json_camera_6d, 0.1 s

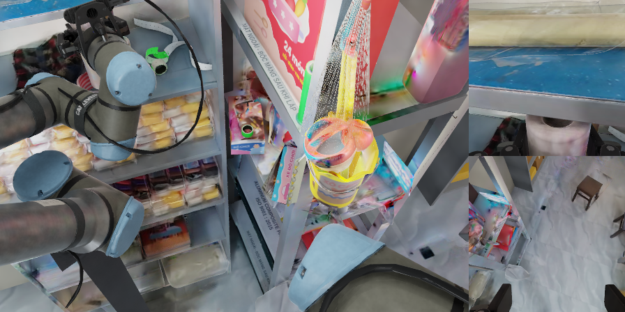R 349 147 555, 35 26 90, 65 63 -43, 88. L -314 -274 924, -49 -52 70, 86 -42 29, 54. Camera 1197, 0 -57 -82
{"right": {"position": [0.349, 0.147, 0.555], "rotation": [0.676, -0.735, -0.050, 0.649, 0.626, -0.432], "gripper": 0.088}, "left": {"position": [-0.314, -0.274, 0.924], "rotation": [-0.143, -0.741, -0.657, 0.858, -0.424, 0.290], "gripper": 0.054}}

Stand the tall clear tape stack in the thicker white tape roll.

{"right": {"position": [0.349, 0.147, 0.555], "rotation": [0.676, -0.735, -0.050, 0.649, 0.626, -0.432], "gripper": 0.088}, "left": {"position": [-0.334, -0.280, 0.928], "rotation": [-0.128, -0.736, -0.665, 0.859, -0.418, 0.297], "gripper": 0.014}}
